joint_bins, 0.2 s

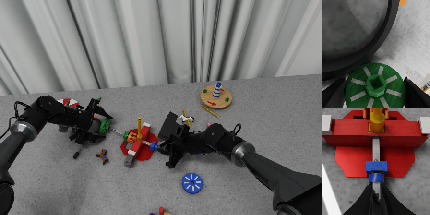R joints 18 100 -65 54 36 -86, 382 -74 26, 33 60 -73, 89 -46 2, 8. L joints -9 120 -102 -40 58 -49, 483 112 34, 24 -60 -77, 74 -40 54, 60. Camera 2 -30 654, 66 -7 -75, -10 -99 0

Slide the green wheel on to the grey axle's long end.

128 128 128 128 128 128 0 128 128 127 129 128 128 47
